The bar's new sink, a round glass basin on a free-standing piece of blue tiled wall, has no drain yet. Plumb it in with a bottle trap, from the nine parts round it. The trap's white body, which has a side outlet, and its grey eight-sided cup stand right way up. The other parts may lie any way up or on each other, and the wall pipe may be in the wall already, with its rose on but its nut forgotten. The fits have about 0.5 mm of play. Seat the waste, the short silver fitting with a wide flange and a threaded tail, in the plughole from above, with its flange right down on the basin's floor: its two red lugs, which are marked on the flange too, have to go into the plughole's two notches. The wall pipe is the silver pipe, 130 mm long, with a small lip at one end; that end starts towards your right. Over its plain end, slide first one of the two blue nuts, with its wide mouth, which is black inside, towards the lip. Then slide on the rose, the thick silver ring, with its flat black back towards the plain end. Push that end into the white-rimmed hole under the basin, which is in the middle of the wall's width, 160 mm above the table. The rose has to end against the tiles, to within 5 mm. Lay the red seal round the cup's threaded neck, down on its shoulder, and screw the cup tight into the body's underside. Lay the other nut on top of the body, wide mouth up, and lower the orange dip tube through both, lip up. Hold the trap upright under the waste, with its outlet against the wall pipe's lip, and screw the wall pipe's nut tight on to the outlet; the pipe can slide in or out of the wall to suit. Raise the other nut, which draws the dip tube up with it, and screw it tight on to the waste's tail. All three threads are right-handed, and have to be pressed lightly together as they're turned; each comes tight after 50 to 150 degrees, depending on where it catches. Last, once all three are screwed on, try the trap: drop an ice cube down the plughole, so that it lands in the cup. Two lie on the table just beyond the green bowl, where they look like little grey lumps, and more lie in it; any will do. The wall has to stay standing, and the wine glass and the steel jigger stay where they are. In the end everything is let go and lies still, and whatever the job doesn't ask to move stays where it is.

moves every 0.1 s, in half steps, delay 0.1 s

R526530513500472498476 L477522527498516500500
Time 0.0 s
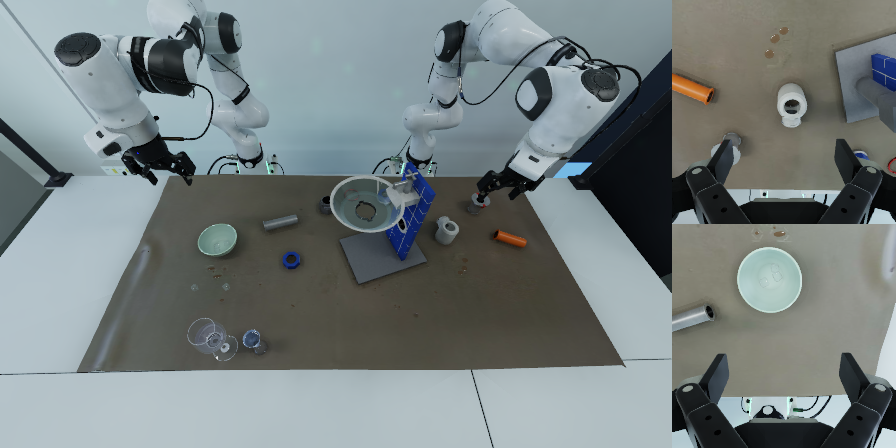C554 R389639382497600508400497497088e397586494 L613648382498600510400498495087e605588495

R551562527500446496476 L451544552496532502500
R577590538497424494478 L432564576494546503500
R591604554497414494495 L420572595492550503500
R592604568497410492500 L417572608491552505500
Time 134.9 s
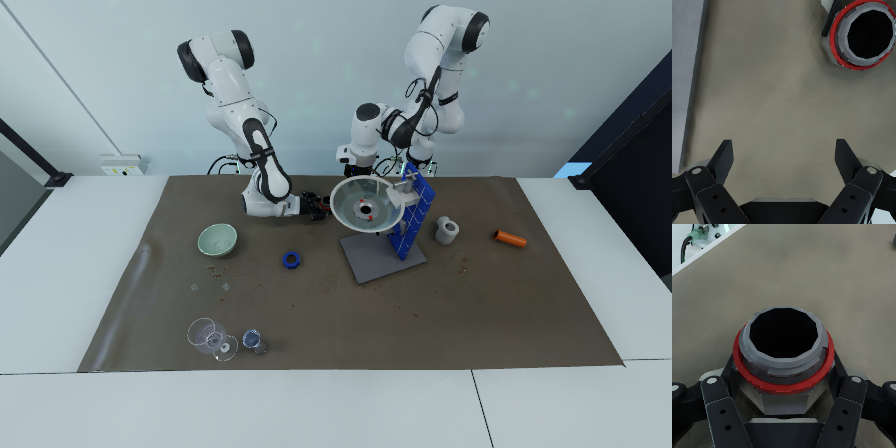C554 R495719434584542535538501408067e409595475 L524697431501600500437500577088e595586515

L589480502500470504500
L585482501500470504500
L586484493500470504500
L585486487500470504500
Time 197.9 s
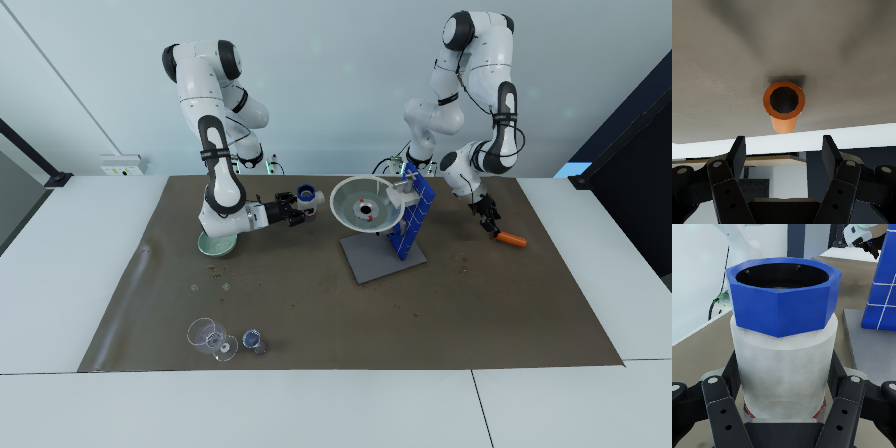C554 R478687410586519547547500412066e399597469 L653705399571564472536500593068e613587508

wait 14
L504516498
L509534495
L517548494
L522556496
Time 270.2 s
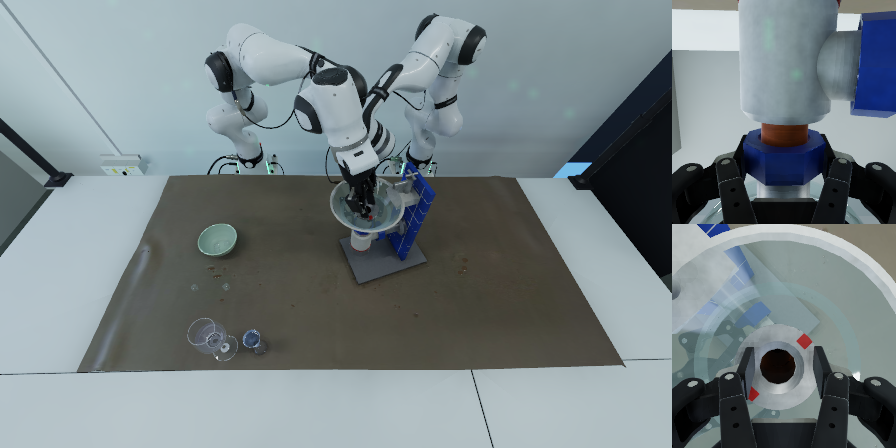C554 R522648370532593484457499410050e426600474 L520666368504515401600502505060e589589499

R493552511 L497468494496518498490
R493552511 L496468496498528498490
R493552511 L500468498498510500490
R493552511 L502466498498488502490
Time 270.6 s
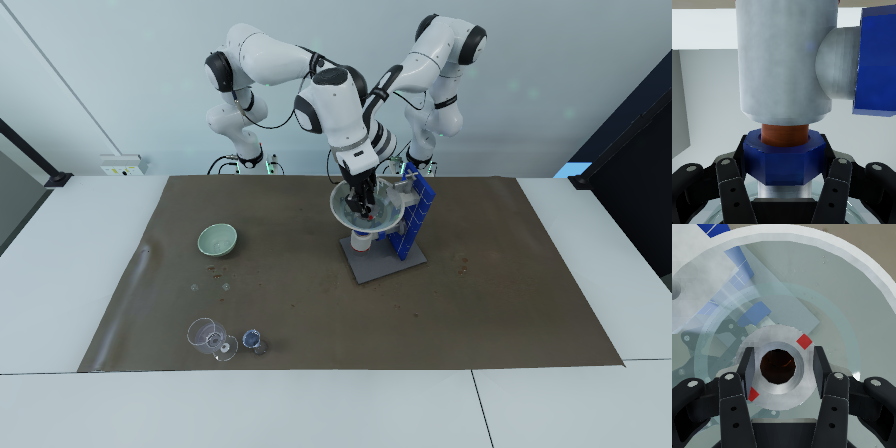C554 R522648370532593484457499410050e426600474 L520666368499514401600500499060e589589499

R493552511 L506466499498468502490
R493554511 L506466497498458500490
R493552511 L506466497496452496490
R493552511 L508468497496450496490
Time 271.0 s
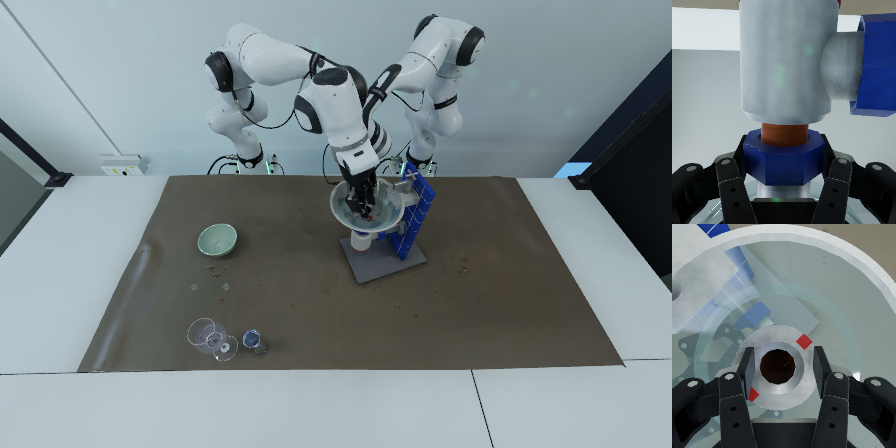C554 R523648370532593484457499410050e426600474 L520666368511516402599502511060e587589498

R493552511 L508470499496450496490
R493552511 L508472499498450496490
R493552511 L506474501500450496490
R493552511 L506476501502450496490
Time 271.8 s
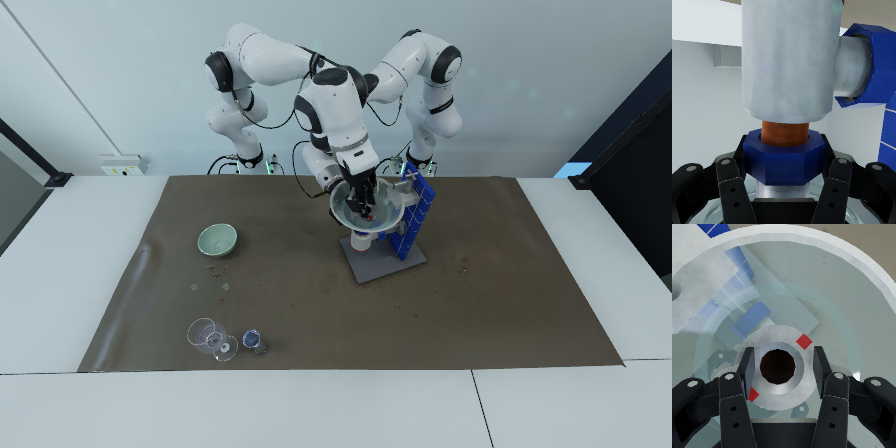C554 R523648370532593484457499410050e426600474 L523666369554514417584503554060e571598488

R493554511 L507482505504446496490
R493554511 L507484505506446495490
R493554511 L505484506506446495490
R493554511 L505488506508446497490
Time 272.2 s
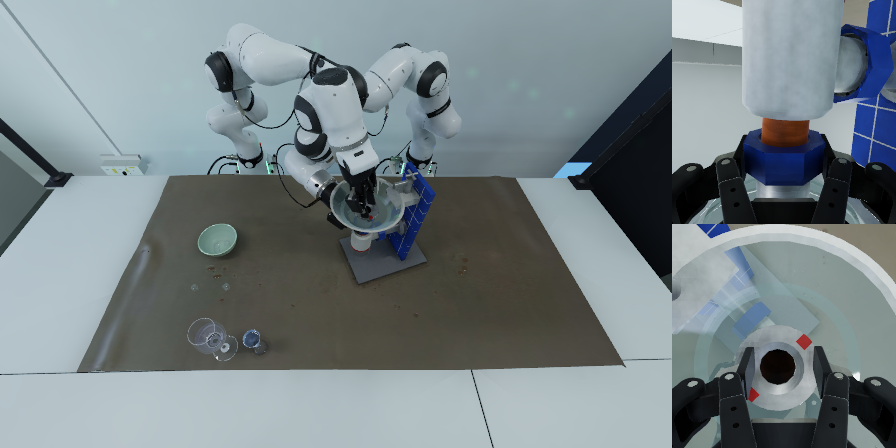C554 R523648370532593484457499410050e426600474 L523665369572513432568504573060e561606482

R493556511 L503494506508446499490
R493556511 L503494506508446499490
R493556511 L501494506508446499490
R493556511 L501494506508446499490
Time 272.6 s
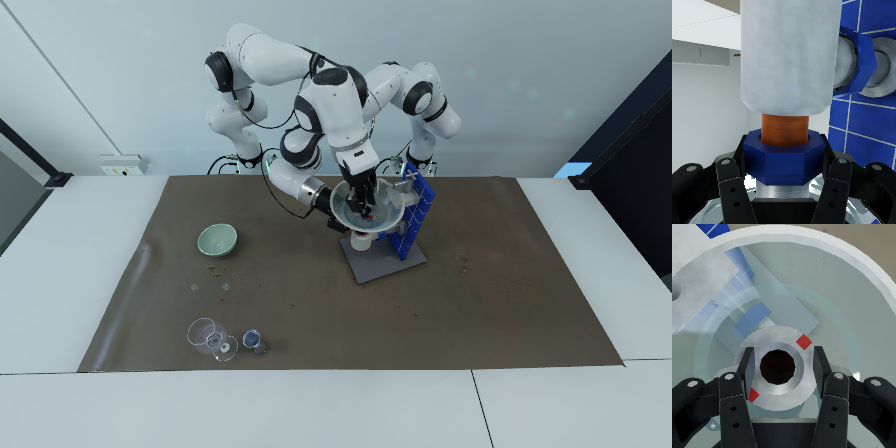C554 R523648370532593484457499410050e426600474 L524664370586513451549504587060e552618476

R493556511 L500494504508460499490
R493556511 L498496502506474499490
R493556511 L498496500506486501490
R493556511 L498494500508492501490
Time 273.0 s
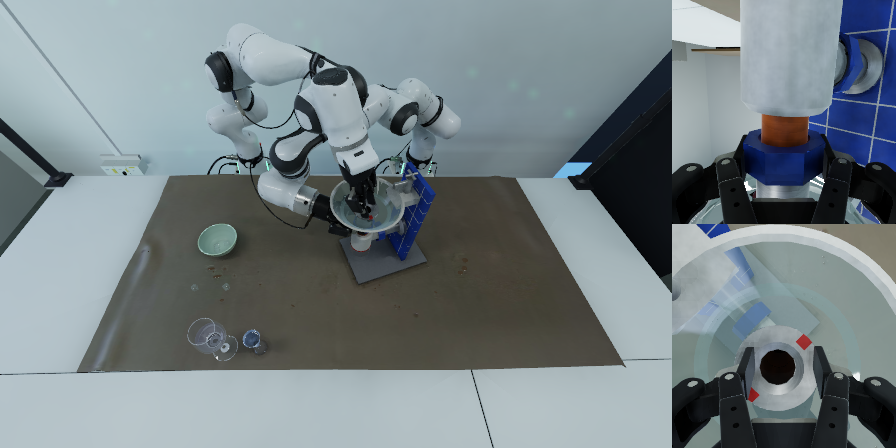C554 R523648370532593484457499410050e426600474 L525664371594512467533504594060e545632471

R493556511 L500500500500500500490
R493556511
R493556511
R493556511
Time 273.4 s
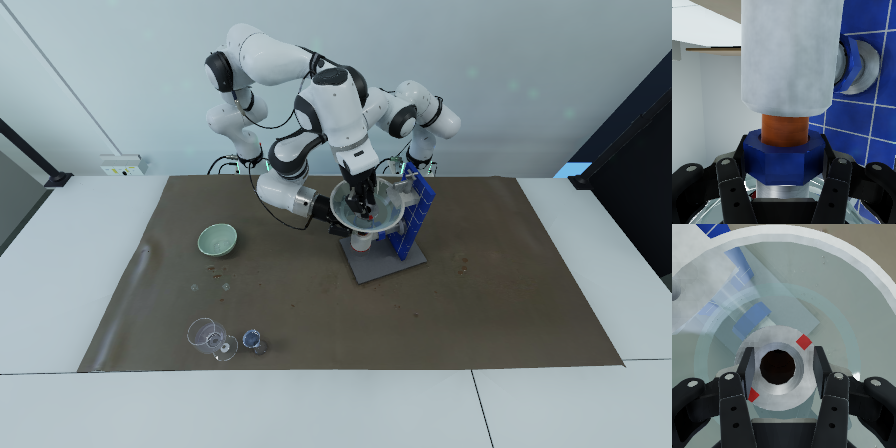C554 R523648370532593484457499410050e426600474 L525664371594512469531505595060e544635470

R493558511
R493558511
R493558511
R491558511
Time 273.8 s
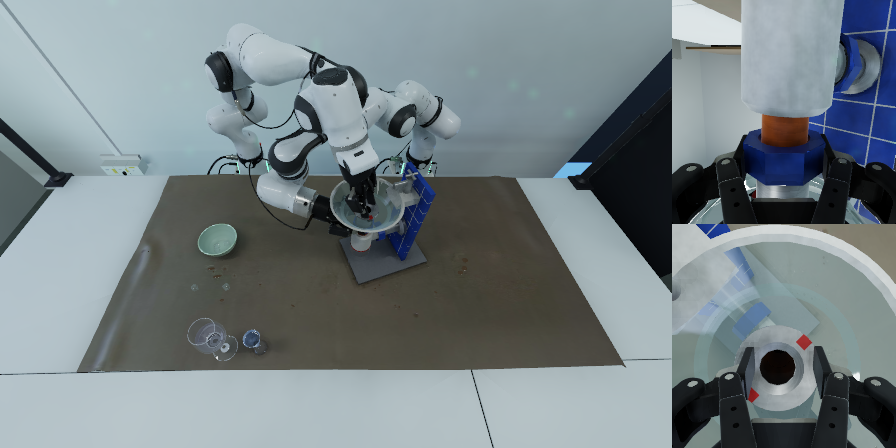C554 R523648370532593484457499410050e426600474 L525664371594511468531505595060e544635471

R491556511
R491556511
R491556511
R491556511
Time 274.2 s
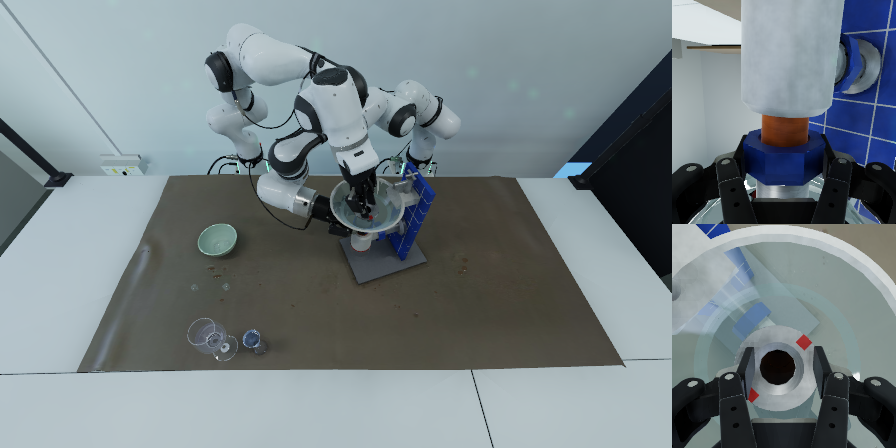C554 R523648370532593484457499410050e426600474 L525664371594511468532505595060e544634471

R491556511
R491556511
R491556511
R491556511
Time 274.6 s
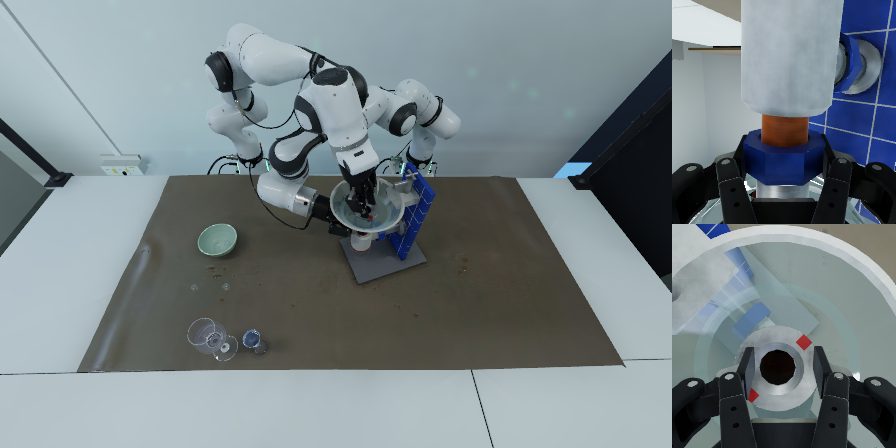C554 R523648370532593484457499410050e426600474 L525664371594512468532504595060e544634471

R491556511
R491556511 L500500500500498500528
R491556511 L500500500500498500528
R491556511 L500500500500498500528
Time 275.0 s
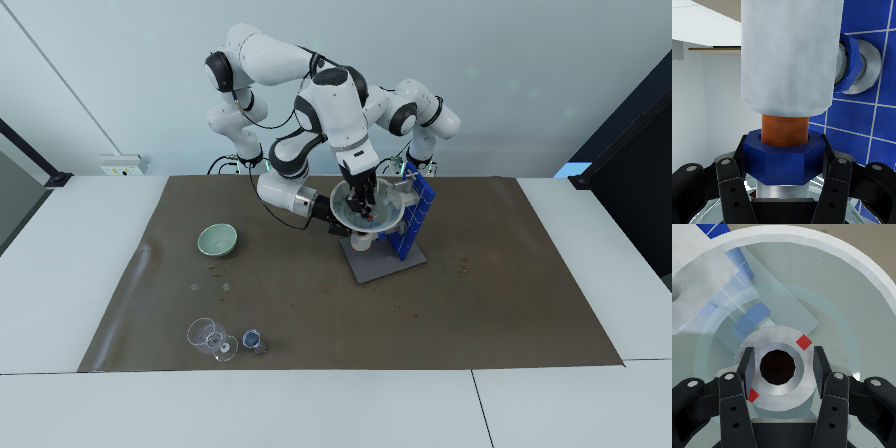C554 R523648370532593484457499410050e426600474 L525664371594512468532504595062e544633471

R491556511 L500500500500498500524
R491556511 L500506500500498500512
R491556511 L502512500
R491556511 L502514500
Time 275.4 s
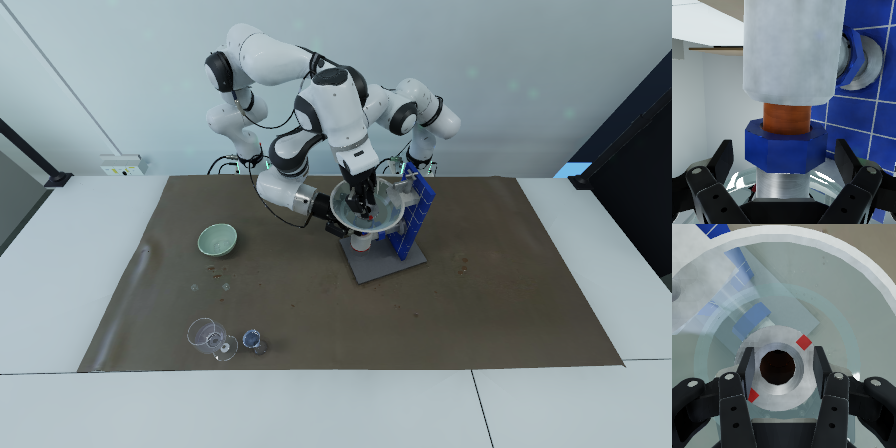C554 R523648370532593484457499410050e426600474 L525663371594513467532505595087e544633471

R491556511 L502514500
R491556511 L502512500
R491556511 L502510500
R491556511 L502506500
R491556511
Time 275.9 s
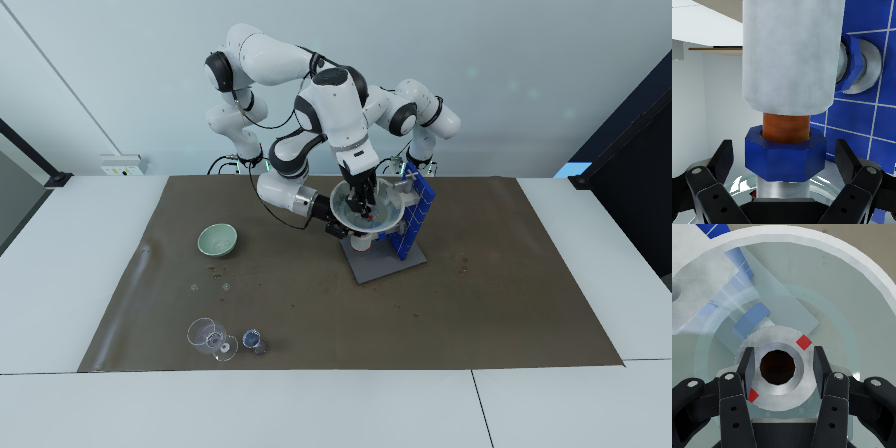C554 R523648370532593484457499410050e426600474 L525664371594512468532505595087e544634471

R491556511
R491556511
R491556511
R491556511
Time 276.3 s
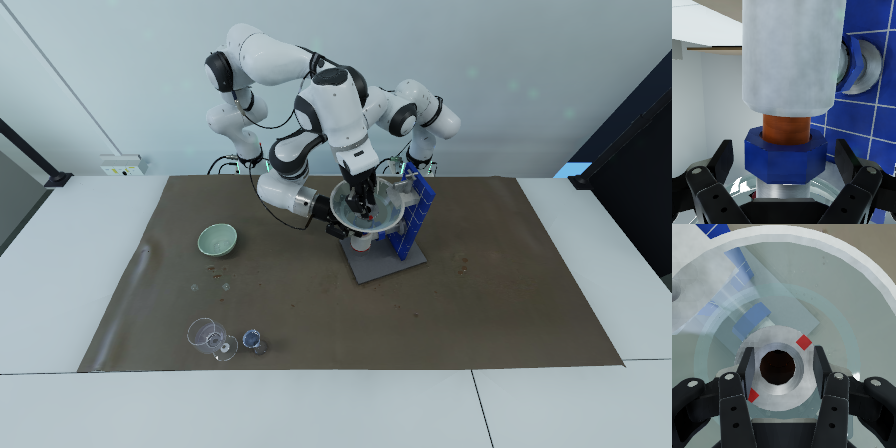C554 R523648370532593484457499410050e426600474 L525664371594512468531505595087e544634471

R491556511
R491556511
R491556511
R491556511
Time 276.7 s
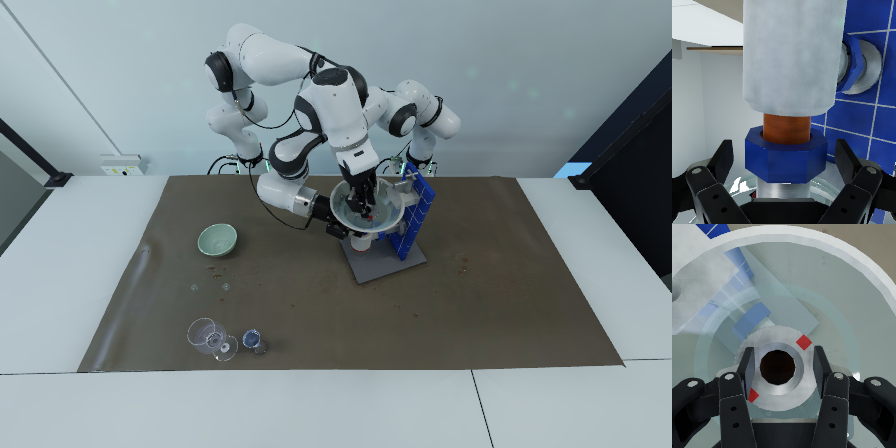C554 R523648370532593484457499410050e426600474 L525664371594512468531505595087e544634471

R491556511
R491556511
R491558511 L498502500506516501500
R491558511 L496502498512530501500
R491556511 L496502496510544501500
R491556511 L504492500508552499500
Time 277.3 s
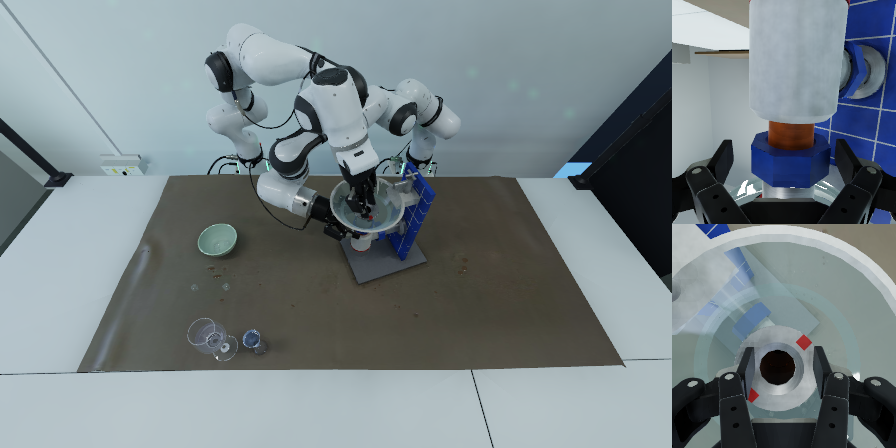C554 R523648370532593484457499410050e426600474 L523666369592514463537503593087e545631472

R491556511 L513484505504558498500
R491556511 L517484508504560498500
R491556511 L519488512502560498500
R491556513 L519490512502562498500
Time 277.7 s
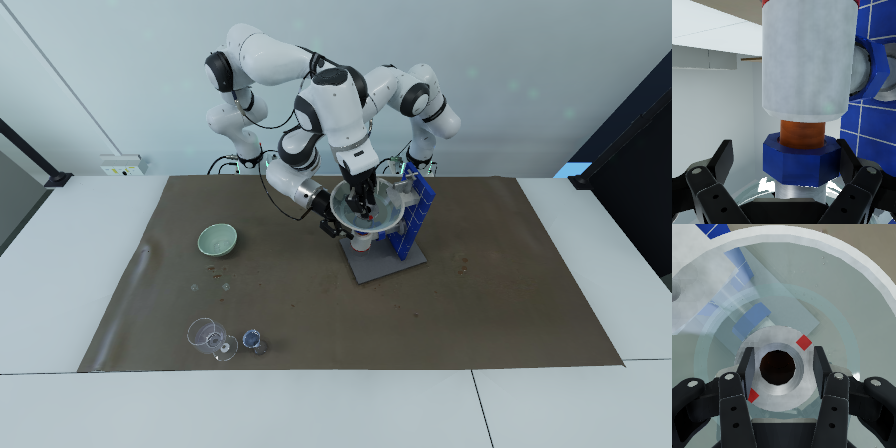C554 R523648370532593484457499410050e426600474 L521666368581515443557502582087e553617477

R491556513 L519492512502562498500
R491556513 L517494512502560498500
R491556513 L515496512502560498500
R491556513 L514496515502560500500
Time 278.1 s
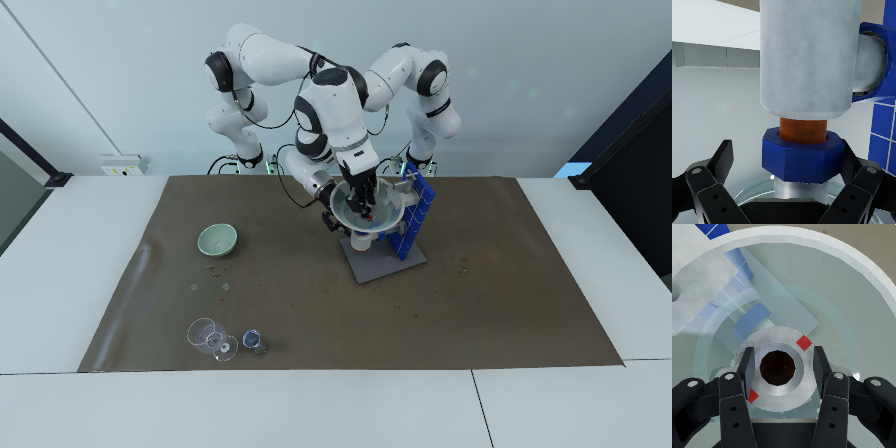C554 R523648370532593484457499410050e426600474 L520665366563514424577501564087e563604484

R491558513 L514498519502544500500
R491558513 L517498522502528500500
R491558513 L515498523502516500500
R491558513 L508500519500512500500
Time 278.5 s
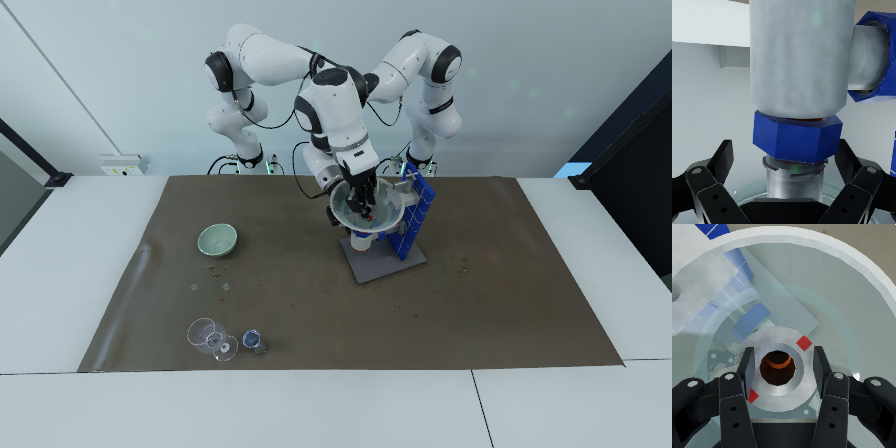C554 R523648370532593483457499410050e426600474 L521664366549514414587501549087e572597489

R491558513 L506502515500510500500
R491558513 L506502513500510500500
R491558513 L508502513502508500500
R491558513 L509500511
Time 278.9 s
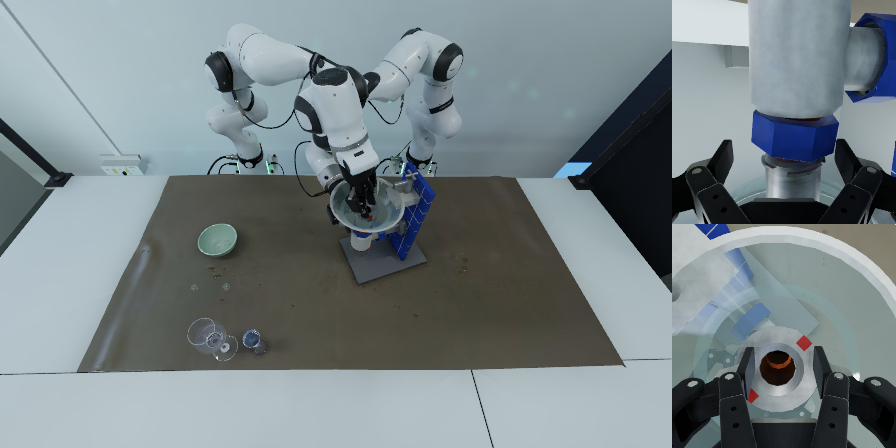C554 R523648370532593483457499410050e426600474 L521665367546514412589501546087e573596490

R491558513 L511500507
R491558513 L508500501
R491558513 L504502498
R491558513 L500502496
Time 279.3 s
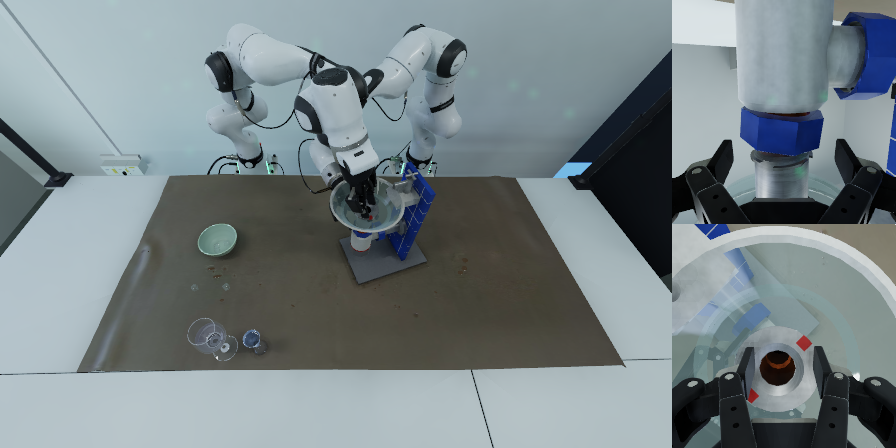C554 R523648370532593483457499410050e426600474 L522664369544515411590501544087e575594492

R491558513 L495502494
R491558513 L496502496
R491556513 L496502496
R491556513 L496502496
R491556513 L496502496
R491556513 L496502496
R491556513 L496502496
R491558513 L496502496
R491558513 L496502496
R491558513 L496502496
R491558513 L496502496
R491558513 L496502496
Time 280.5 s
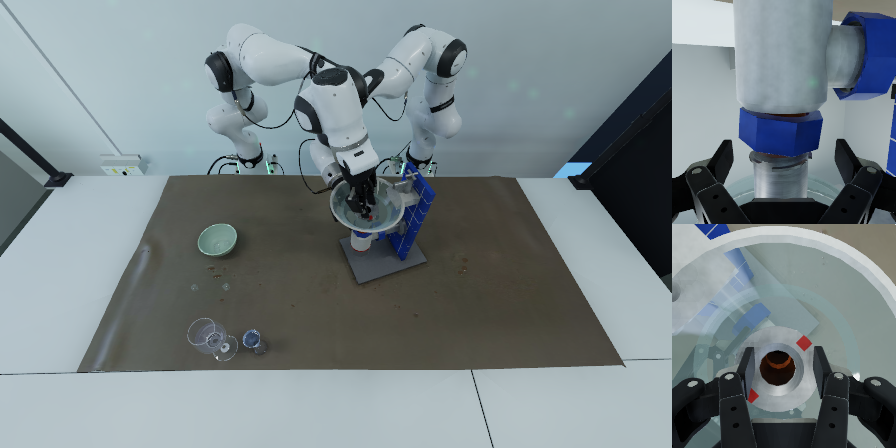C554 R523648370532593483457499410050e426600474 L522664369544515411590501544087e575594492

R491558513
R491558513
R491556513 L502500502500500500460
R491556513 L502498502500500500460
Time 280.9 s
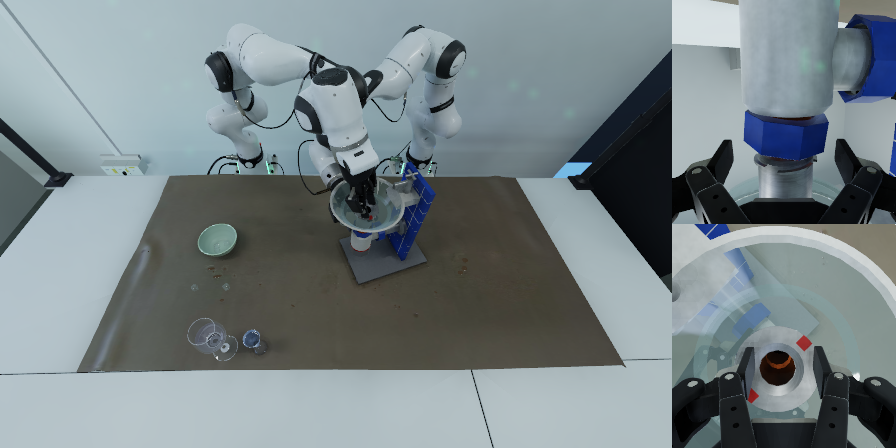C554 R523648370532593483457499410050e426600474 L522665368544515411590501544087e575595491

R491556513 L502498502500500500460
R491556513 L502498502500500500460
R491558513 L500500502500500500460
R491558513504498504500 L496502502500502500460
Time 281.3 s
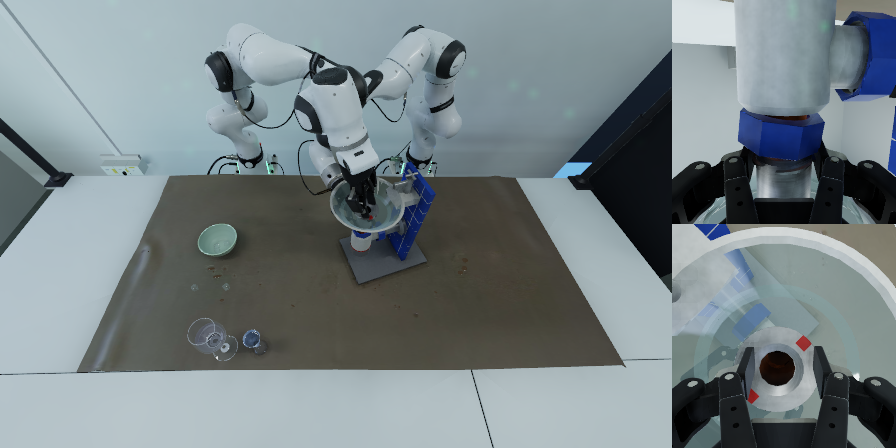C554 R523648369532593483457499410050e426600474 L523664368545514412589500545051e575595491

R491558513504498504500 L496502502500502500460
R491558513504500504500 L496502502500502500460
R491558513506500503500 L496502502
R491558513506500503500 L496502502
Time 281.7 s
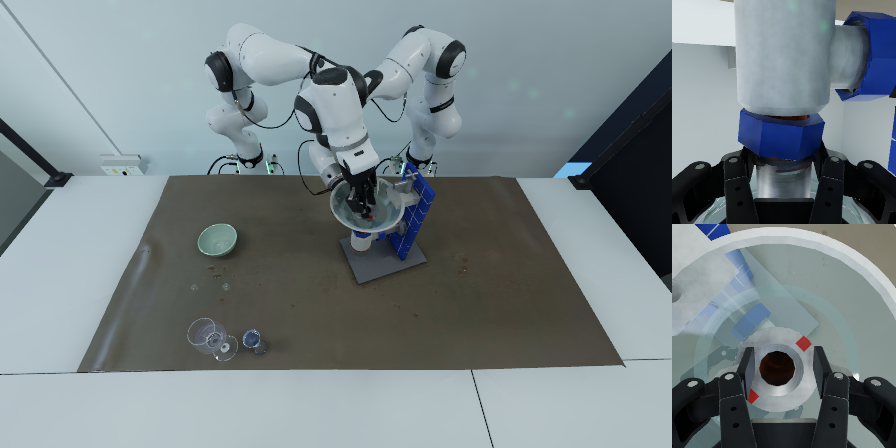C554 R523648369532593483457499410050e426600474 L523664368545514412589500545051e575595491

R491558513506500503500 L496502502
R491558513506500503500 L496502502
R491558513506500503500 L496502502
R491558513506500503500 L496502502
R491558513506500503500 L496502502
R491556513506500503500 L496502502
R491556513506500503500 L496502502
R491556513506500503500 L496502502
R491556513506500503500 L496502502
R491556513506500503500 L496502502
R491556513506500503500 L496502502500502500537
R491556513506500503500 L496502502500502500537
R491556513506500503500 L496502502500502500537
R491554513504500504500 L496502502500502500531
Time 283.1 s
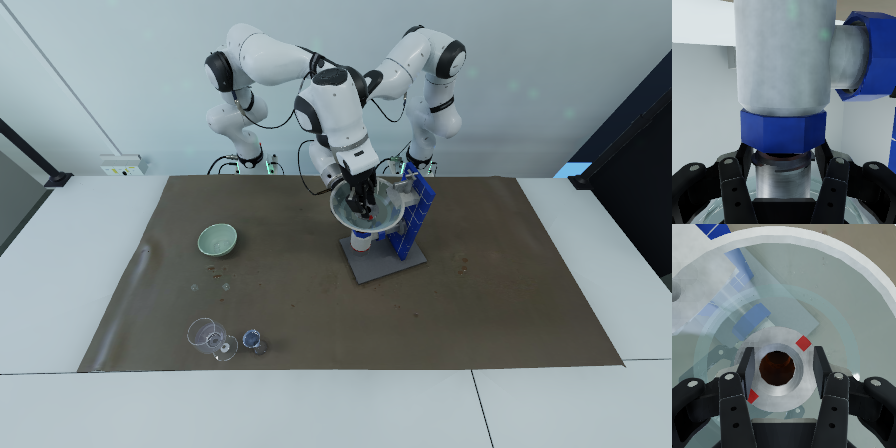C554 R523648369532593483457499410050e426600474 L522664368545514412589500545063e575595491

R491554513504500504500 L498502502500502502519
R491554513504500504500 L498502502500500502507
R491554513504500504500
R491554513504500504500
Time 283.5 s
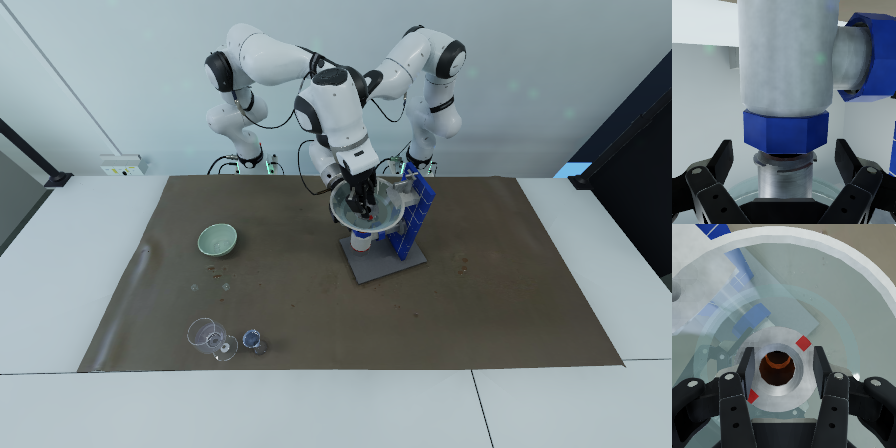C554 R523648369532593483457499410050e426600474 L522665368544514411589501545088e575595491

R491552513504500504500
R491552513504500504500
R491552513504500504500
R491552513504500504500
R491552513504500504500
R491552513504500504500
R491552513504500504500
R491552513504500504500
R491552513504500504500
R491552513504500504500
R491552513504500504500
R491552513504500504500
R491552513504500504500
R491550513504500504500
R491550513504500504500
R491552513504500504500
R491552513504500504500
R491552513504500504500
R491552513504500504500
R491552513504500504500 L500508502500508498500
R491552513504500504500 L498514500498516498500
R491552513504500504500 L498512500498516498500
R491552513504500504500 L500508498498520498500
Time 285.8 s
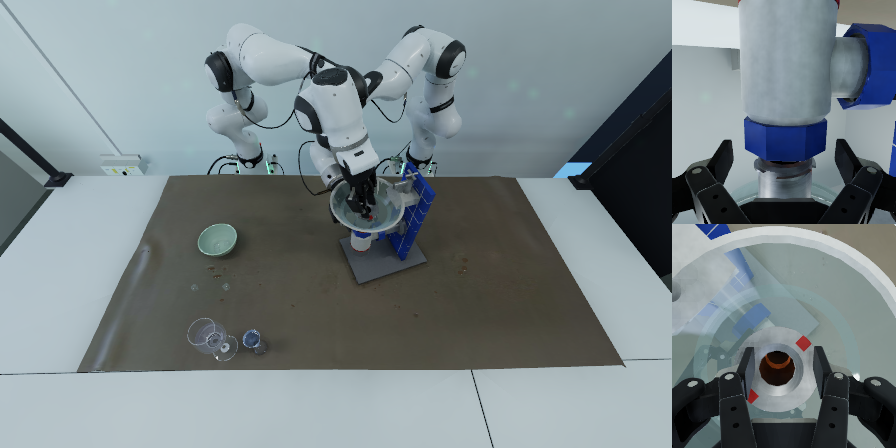C554 R523648369532593483457499410050e426600474 L522667369542514411590501543088e575595491

R491552513504500504500 L502504496498524498500
R491552513504500504500 L503500494498524500500
R491552513504500504500 L508500495498524500500
R491552513504500504500 L509500495500526500500
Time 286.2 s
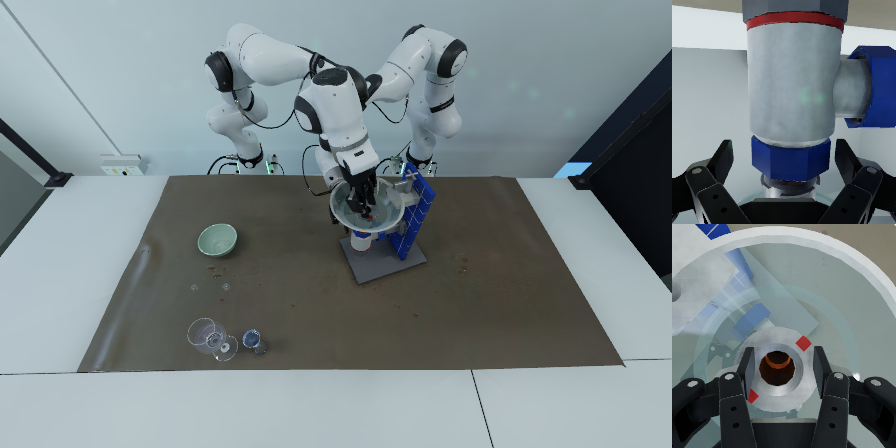C554 R523648369532593483457499410050e426600474 L520670369535514407594501535088e576594492

R491552513504500504500 L508498497500524500500
R491552513504500504500 L510494499500518500500
R491552513504500504500 L510488499498512498500
R491552513504500504500 L508484499498508498500
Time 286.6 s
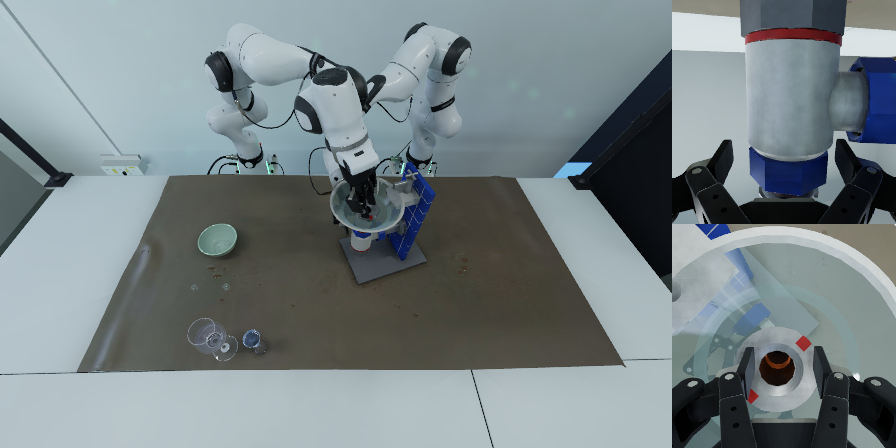C554 R523648369532593483457499410050e426600474 L520672368527514405596501528088e578593493

R491554513504500504500 L508486497498506498500
R491554513504500504500 L508486497498506500500
R491554513504500504500 L508488497
R491554513506500503500 L506490497
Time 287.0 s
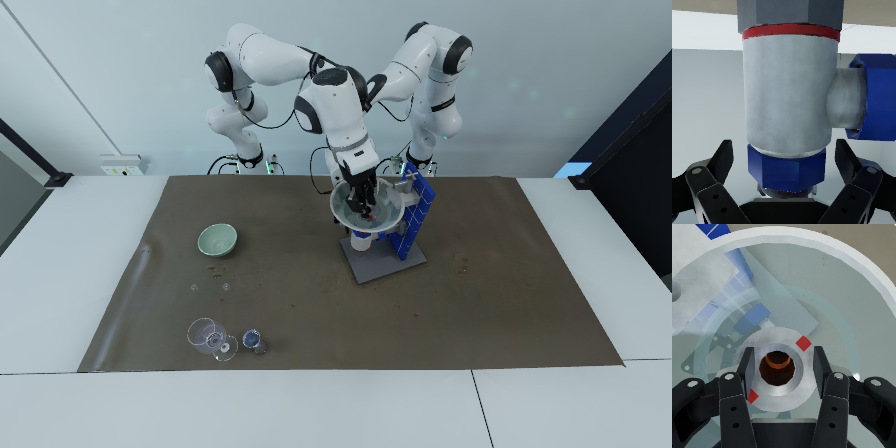C554 R523648369532593483457499410050e426600474 L521671368525513404597501526088e579593493

R491554513504500504500 L504492500
R491554513504500504500
R491554513506500503500
R491554513504500504500 L496502498
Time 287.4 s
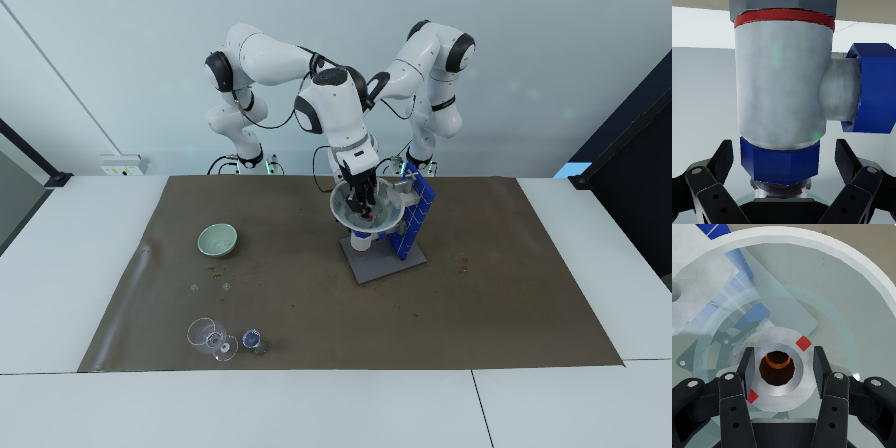C554 R523648369532593483457499410050e426600474 L522670368524513404597501524088e581592494

R491554513506500503500 L496504498
R491554513504500504500 L496502498
R491554513506500503500 L496502498
R491554513506500503500 L496502498
R491556513504500504500 L496502498
R491556513506500503500 L496502498
R491556513506500503500 L496502498
R491556513506500503500 L496502498
R491556513504500504500 L496502498
R491556513506500503500 L496502498
R491556513506500503500 L496502498
R491556513506500503500 L496502498
R491556513506500503500 L496502498
R491556513504500504500 L498502498
R491556513504500504500
R491556513506500503500 L498500496500500500460
R491556513506500503500 L498498498500500500460
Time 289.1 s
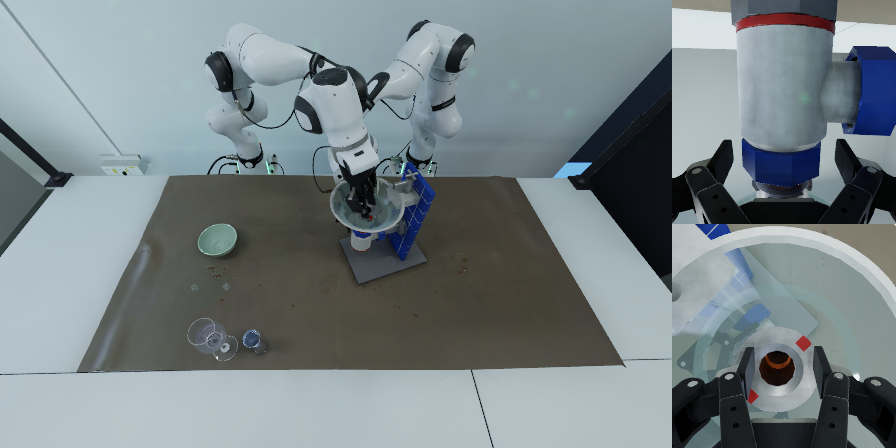C554 R523648369532593483457499410050e426600474 L521670368524514404597501524088e581592494

R491556513506500503500 L500498498500500500460
R491556513506500503500 L500500500500500500460
R491556513506500503500 L502500500500500500460
R491556513506500503500 L502500500500500500460
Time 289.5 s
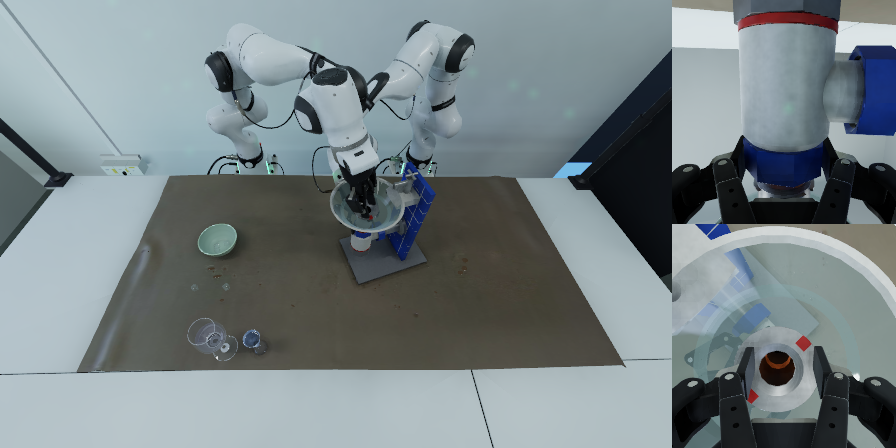C554 R523648369532593483457499410050e426600474 L521670368524513404597501524063e580592494

R491556513506500503500 L502500500500500500460
R491556513506500503500
R491554513506500503500
R491554513506500503500
R491554513506500503500
R491554513506500503500
R491554513506500503500
R491554513506500503500
R491554513506500503500
R491554513506500503500
R491554513506500503500
R491554513506500503500
R491554513506500503500
R491554513506500503500 L500494500
R491554513506500503500 L500486498
R491556513506500503500 L500476498
R491556513506500503500 L500468498
R491556513506500503500 L498458498
R491556513506500503500 L498450500
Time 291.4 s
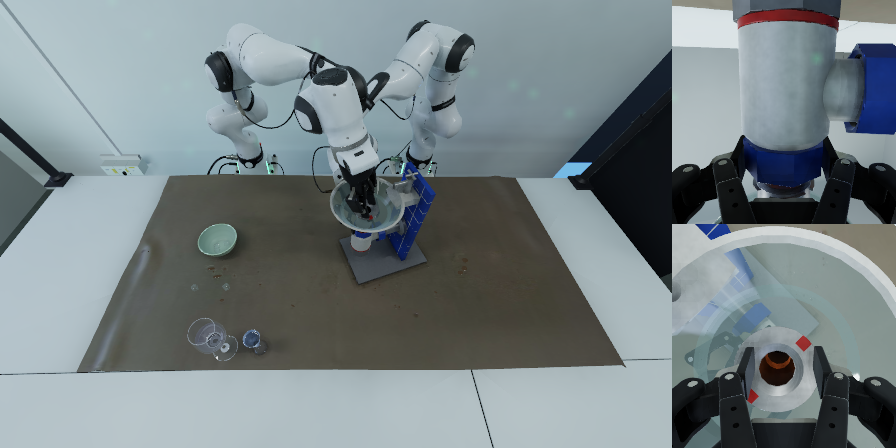C554 R523648369532593483457499410050e426600474 L521670368524513404597501525063e580592494

R491556513506500503500 L496444500
R491556513506500503500 L496440500
R491556513506500503500 L498446502502490498490
R491556513506500503500 L502454504502480498490
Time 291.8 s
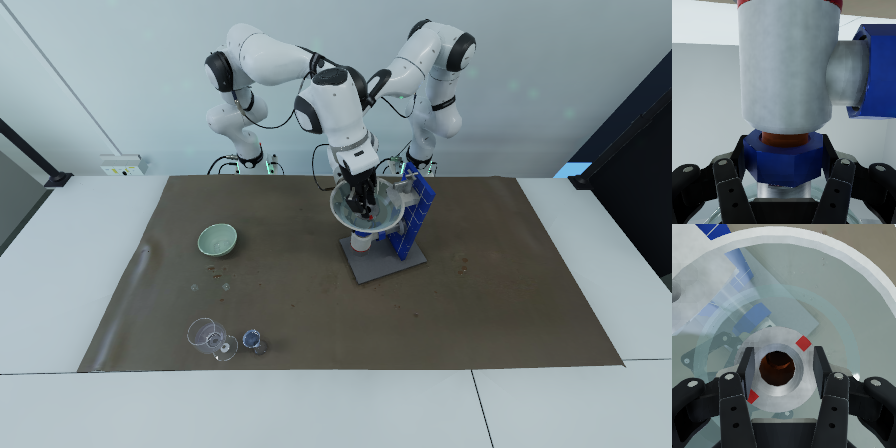C554 R523648369532593483457499410050e426600474 L521667368524513404597502524063e581592495

R491556513506500503500 L504454504502470498490
R489556513506500503500 L506458501500464496490
R489558513506500503500 L502462496498482496490
R489558513506500503500 L500464496498500496490
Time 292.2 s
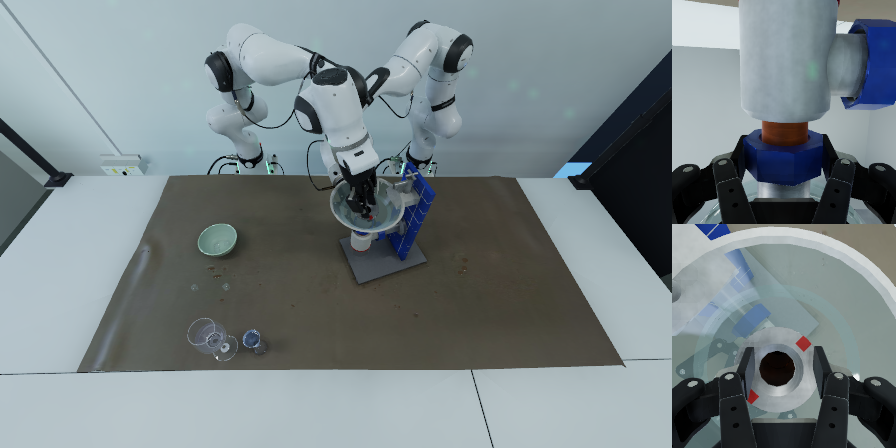C554 R523648369532593483457499410050e426600474 L521666368533515407594502534063e579592494

R489558513506500503500 L498464496498516496490
R489558513506500503500 L496462496498526496490
R489556513506500503500 L500462498500512498490
R489558513506500503500 L502460500500492500490
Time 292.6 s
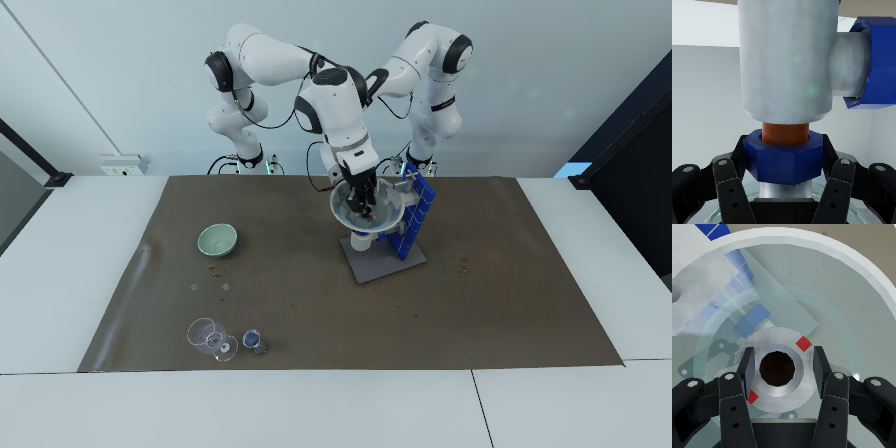C554 R523648369532593483457499410050e426600474 L521666368531514406595500531063e579592494

R489556513506500503500 L506458501498474500490
R489556513506500503500 L506458501498462498490
R489556513506500503500 L506460501498454496490
R489556513506500503500 L506462501497450494490
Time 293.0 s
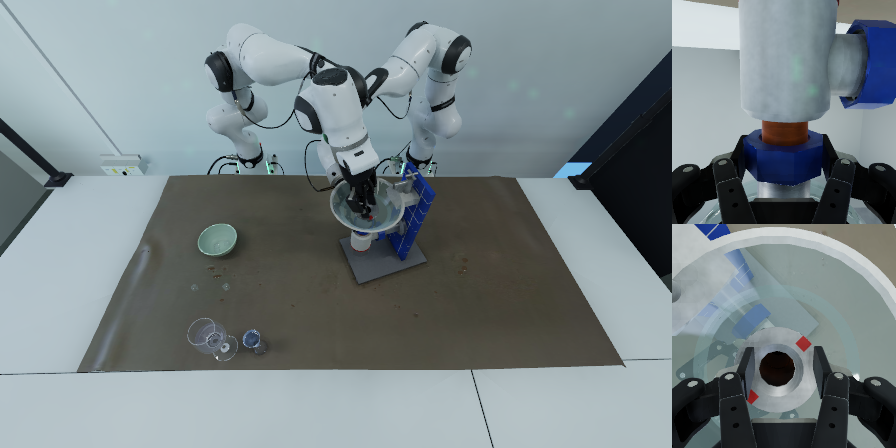C554 R523648369532593483457499410050e426600474 L522666368538516409592502538063e577593493

R489558513506500503500 L506464501497450494490
R489556513506500503500 L506464501497450494490
R489556513506500503500 L504466504500450496490
R489558513506500503500 L504474504504450498490
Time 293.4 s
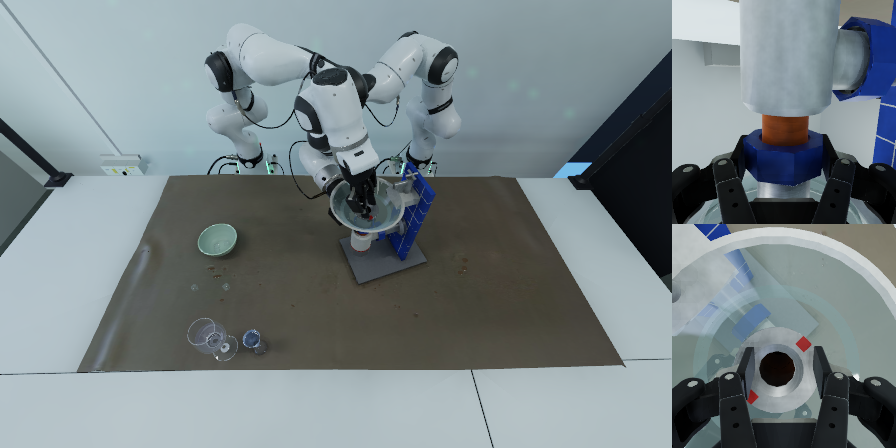C554 R523648369532593483457499410050e426600474 L523664369557513419582503558063e569599488

R489558513506500503500 L504476504504450498490
R489558513506500503500 L505476506504450496490
R489556513506500503500 L505476506504448496490
R489556513506500503500 L505476506506448497490
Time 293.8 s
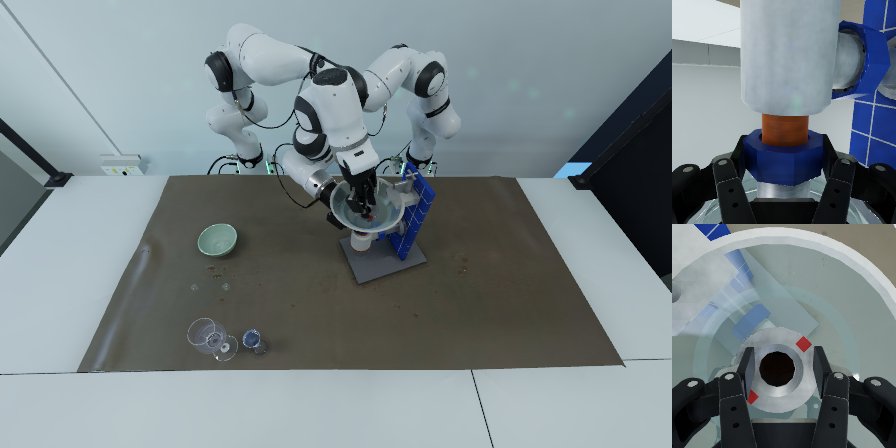C554 R523648369532593483457499410050e426600474 L523664369573513433567503574063e560607483

R489556513506500503500 L503478506506448497490
R489556513506500503500 L503478506506448497490
R489556513506500503500 L503478506506450497490
R489554513506500503500 L503478508506450499490
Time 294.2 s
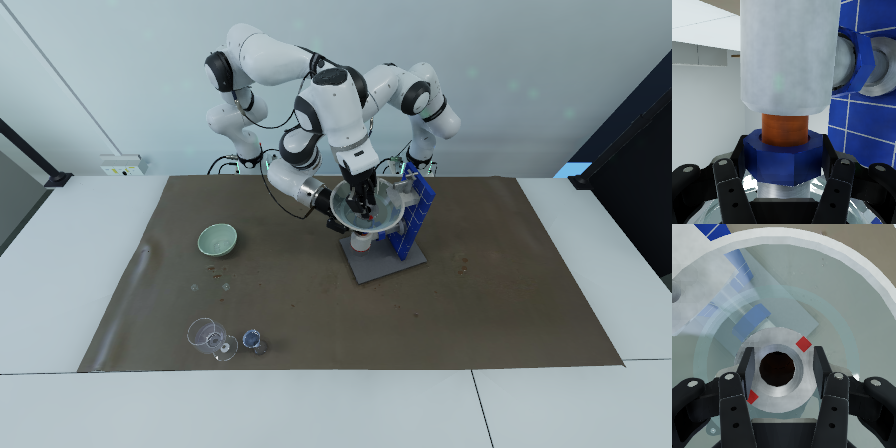C554 R523648369532593483457499410050e426600474 L524664370587513452548503587063e551619476

R489554513506500503500 L501478506506462499490
R489554513506500503500 L500478504506474499490
R489554513506500503500 L500478502506486499490
R489554513506500503500 L500478502506492501490
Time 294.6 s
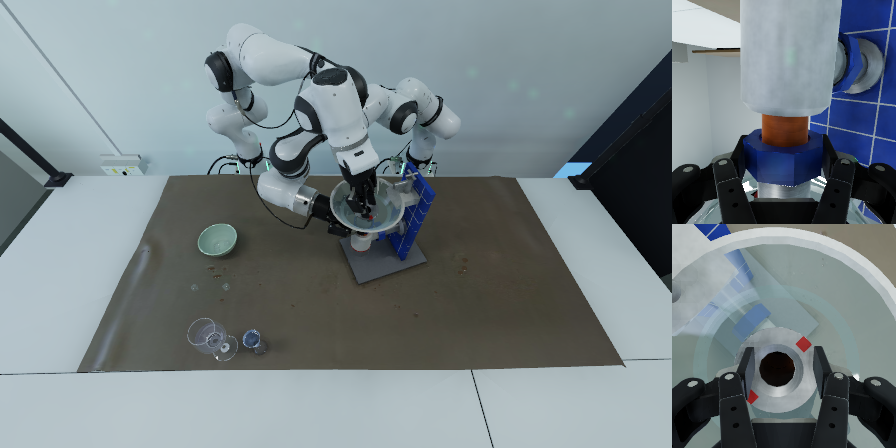C554 R523648369532593483457499410050e426600474 L524664371594512467533503594063e544633472

R489552513506500503500 L500500500500500500490
R489552513506500503500
R489552513506500503500
R489552513506500503500
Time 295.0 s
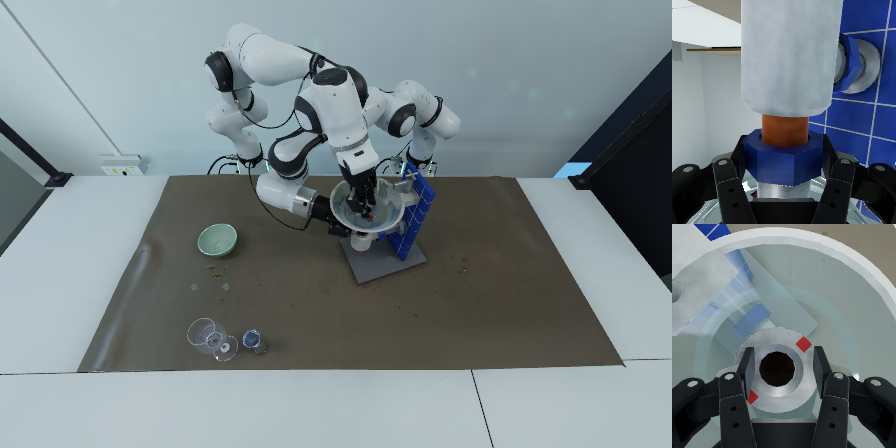C554 R523648369532593483457499410050e426600474 L524664371594512468531504595063e543635471

R489552513506500503500
R489552513506500503500
R489552513506500503500
R489552513506500503500
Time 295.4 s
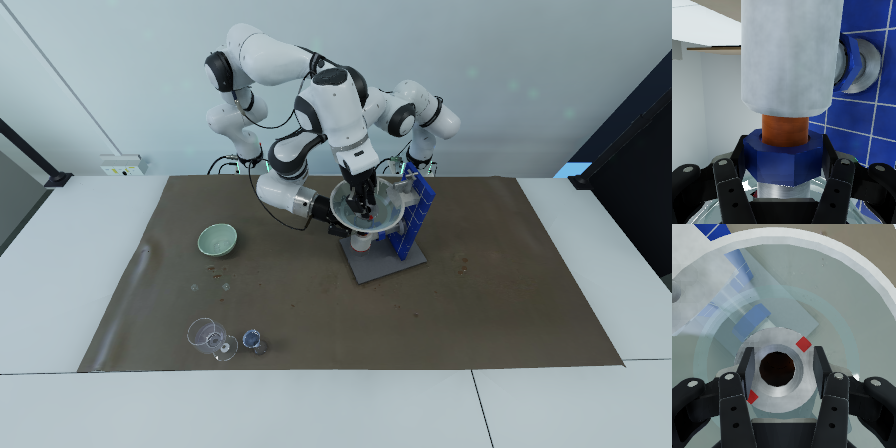C554 R523648369532593483457499410050e426600474 L524664371594511468532504595063e543635471

R489552513506500503500
R489554513506500503500
R489554513506500503500
R489554513506500503500
